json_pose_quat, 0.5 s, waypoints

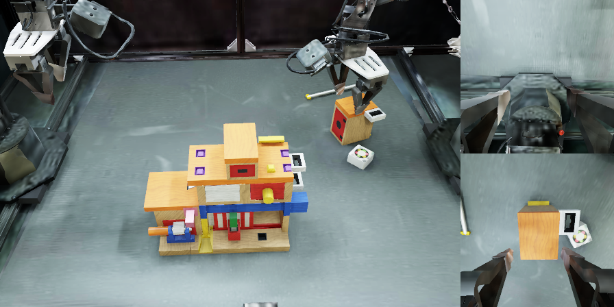R 93 -210 98, 1 0 -100, -94 -33 -1, 60. L -4 317 209, 0 0 -100, -100 0 0, 59. Camera -562 8 586, 72 3 -70, 1 -100 -3
{"right": {"position": [0.093, -0.210, 0.098], "rotation": [0.002, -0.815, 0.579, -0.003], "gripper": 0.060}, "left": {"position": [-0.004, 0.317, 0.209], "rotation": [0.002, 0.709, -0.705, 0.000], "gripper": 0.059}}

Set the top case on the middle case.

{"right": {"position": [0.092, -0.211, 0.084], "rotation": [0.003, -0.815, 0.579, -0.003], "gripper": 0.061}, "left": {"rotation": [0.002, 0.709, -0.706, -0.001]}}
